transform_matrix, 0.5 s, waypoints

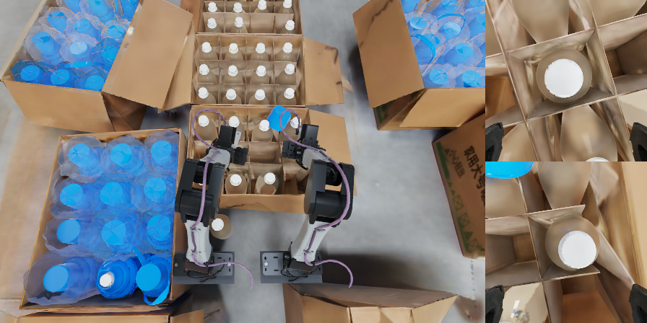R 434 -218 443, 43 -8 -90, -16 -99 1, 89. L 429 58 436, 40 -13 -91, -28 -96 2, 89. Camera 57 27 1388, 33 -1 -94, -1 -100 1
right matrix: 0.890 -0.156 0.428 0.434 -0.137 -0.988 -0.076 -0.218 0.434 0.009 -0.901 0.443; gripper: 0.089
left matrix: 0.874 -0.276 0.400 0.429 -0.244 -0.961 -0.131 0.058 0.421 0.017 -0.907 0.436; gripper: 0.089

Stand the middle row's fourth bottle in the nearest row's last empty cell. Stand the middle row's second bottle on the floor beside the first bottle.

right matrix: 0.890 -0.163 0.426 0.443 -0.144 -0.987 -0.077 -0.229 0.433 0.008 -0.901 0.437; gripper: 0.090
left matrix: 0.882 -0.202 0.425 0.452 -0.181 -0.979 -0.091 0.055 0.435 0.003 -0.901 0.434; gripper: 0.090
